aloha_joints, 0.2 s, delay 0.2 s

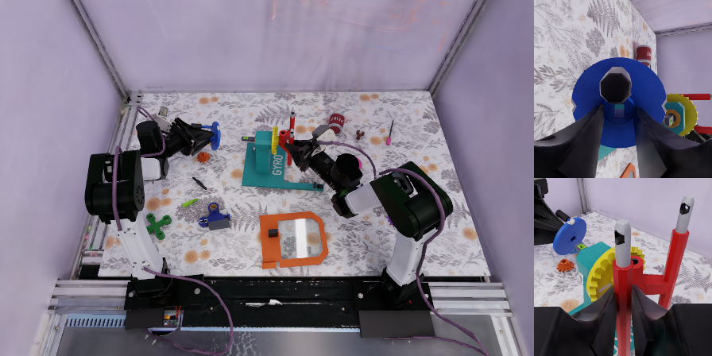R joints 28 105 35 77 -14 2, 389 -36 181, 71 69 15, 69 -72 0, 14. L joints 1 112 51 38 43 -57, 462 219 121, 75 -61 -24, -3 -39 92, 27. Camera -194 15 965, 51 2 -86, 1 -100 -1
[0.018, 1.948, 0.898, 0.662, 0.758, -0.998, 0.32, 0.495, 1.841, 0.615, 1.345, -0.250, 0.030, 0.17]

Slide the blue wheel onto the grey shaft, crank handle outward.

[-0.029, 2.086, 0.917, 1.023, 0.985, -1.417, 0.00, 0.495, 1.841, 0.615, 1.345, -0.250, 0.030, 0.00]
